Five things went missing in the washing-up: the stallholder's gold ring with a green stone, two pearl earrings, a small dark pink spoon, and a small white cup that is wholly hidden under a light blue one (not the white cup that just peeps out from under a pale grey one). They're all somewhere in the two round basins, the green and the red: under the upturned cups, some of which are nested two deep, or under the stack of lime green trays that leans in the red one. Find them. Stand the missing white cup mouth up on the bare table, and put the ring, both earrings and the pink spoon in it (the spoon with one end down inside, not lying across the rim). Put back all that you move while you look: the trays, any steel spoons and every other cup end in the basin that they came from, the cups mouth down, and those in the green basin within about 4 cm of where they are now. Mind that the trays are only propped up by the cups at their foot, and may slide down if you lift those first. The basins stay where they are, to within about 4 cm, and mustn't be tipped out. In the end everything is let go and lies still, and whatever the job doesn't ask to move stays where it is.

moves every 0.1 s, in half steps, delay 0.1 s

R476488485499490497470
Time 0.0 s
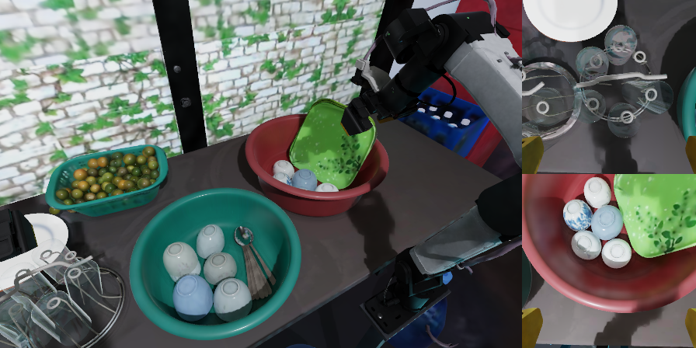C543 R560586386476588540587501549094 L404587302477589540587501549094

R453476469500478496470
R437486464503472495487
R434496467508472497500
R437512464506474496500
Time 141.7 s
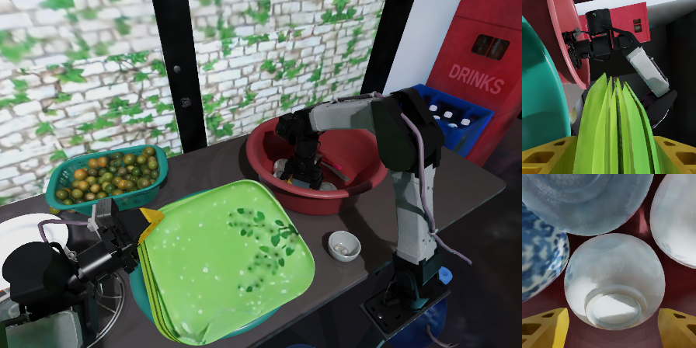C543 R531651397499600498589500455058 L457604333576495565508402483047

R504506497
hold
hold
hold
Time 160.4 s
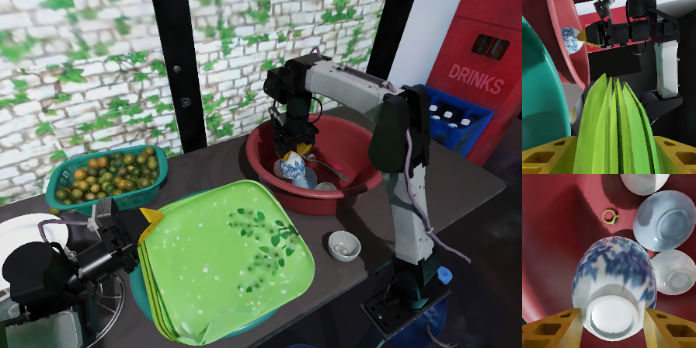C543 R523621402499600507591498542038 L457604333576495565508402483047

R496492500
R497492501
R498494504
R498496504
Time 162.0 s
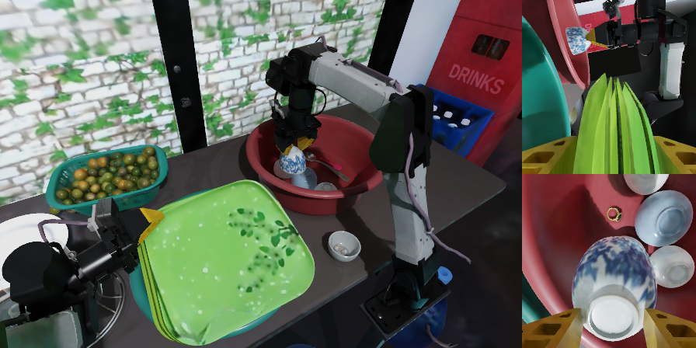C543 R524613400496600508591501542038 L457604333576495565508402483047

R629482454496554498490
R637508447492558494490
R634518443492558494490
R632520449494558495490
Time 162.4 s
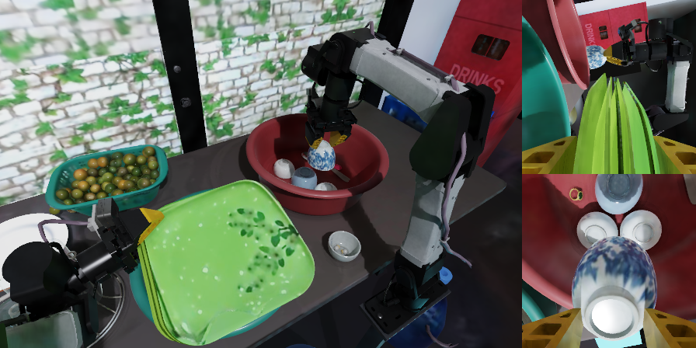C543 R544606393496599510599502517038 L457604333576495565508402483047

R634518450495558496490
R634518450496558494490
R632518449494556493490
R631520446494556495490
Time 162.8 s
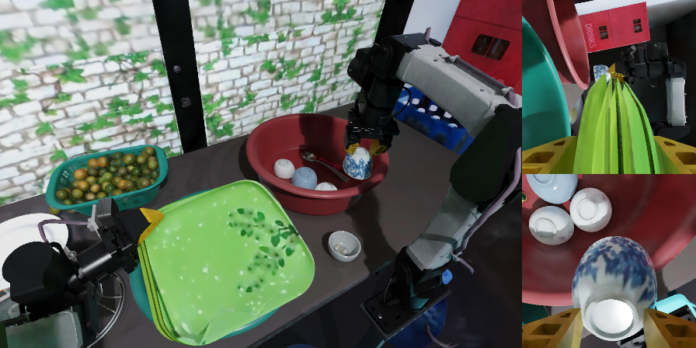C543 R566606385498599511599503486038 L457604333576495565508402483047

R632522444492554494490
R632522440489554495490
R614550445489544495490
R598578451488536497490
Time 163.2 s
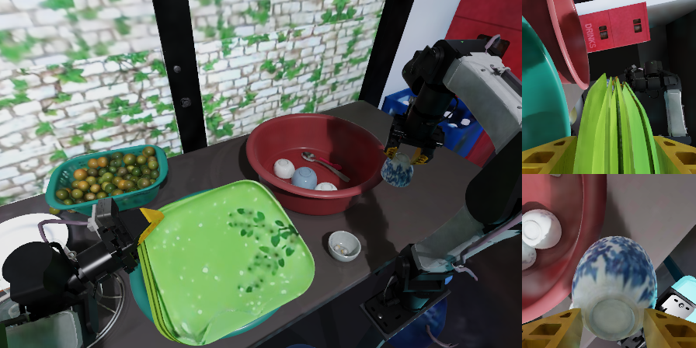C543 R588606377502599513588504453038 L457604333576495565508402483047

R557616467487518499490
R526638477485506500490
R506652478485498500490
R502654477485498500490
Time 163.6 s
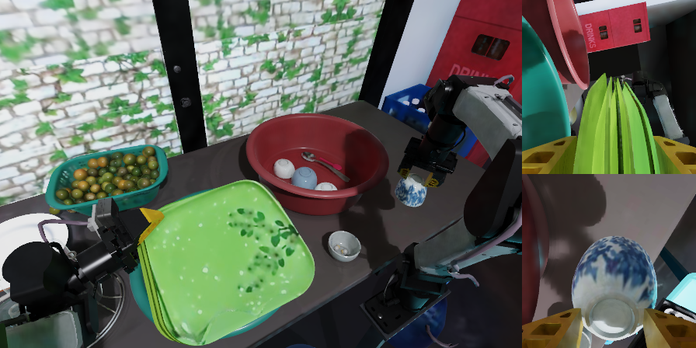C543 R597619375505599513582504443038 L457604333576495565508402483047

R502632472485498500490
R503614470485500500490
R504588473487500500490
R504576473485500500490
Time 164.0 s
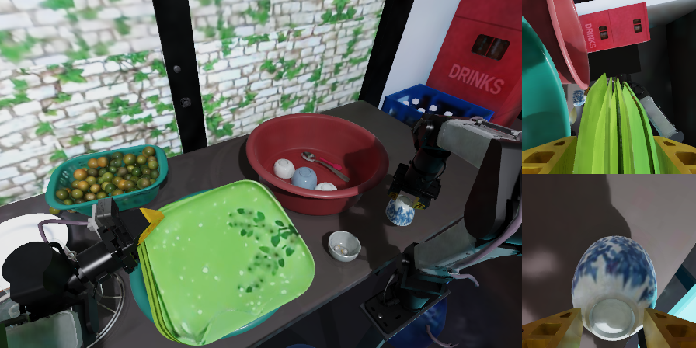C543 R597640375505599513582504443038 L457604333576495565508402483047

R501562474485500500490
R501554474484500501490
R501542474485500500490
R501536474485500500490
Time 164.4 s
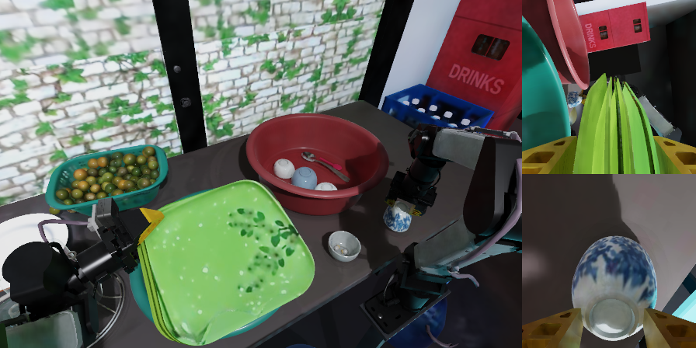C543 R597646375505599513582504443038 L457604333576495565508402483047

R501532474487500500490
R501532474487500500490
R501532474487500500490
R502530477487500500490
